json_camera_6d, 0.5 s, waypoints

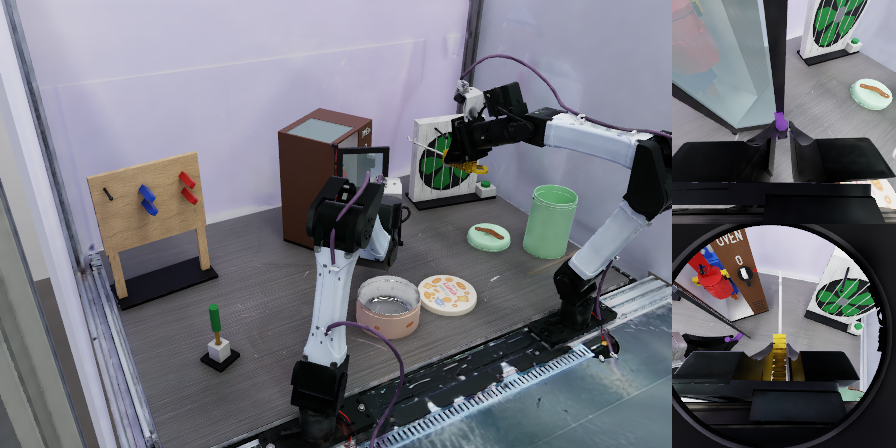R 272 -157 1383, -57 2 82, 77 -33 54, 19. L 114 11 1406, 9 -35 93, 100 4 -8, 16. Camera 853, 0 -85 -52
{"right": {"position": [0.272, -0.157, 1.383], "rotation": [-0.287, -0.942, -0.173, 0.770, -0.334, 0.544], "gripper": 0.019}, "left": {"position": [0.114, 0.011, 1.406], "rotation": [0.011, -0.936, -0.352, 0.996, 0.041, -0.079], "gripper": 0.016}}

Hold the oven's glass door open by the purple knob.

{"right": {"position": [0.272, -0.157, 1.383], "rotation": [-0.286, -0.942, -0.174, 0.770, -0.334, 0.544], "gripper": 0.000}, "left": {"position": [0.079, 0.061, 1.341], "rotation": [0.064, -0.941, -0.333, 0.936, 0.172, -0.306], "gripper": 0.000}}
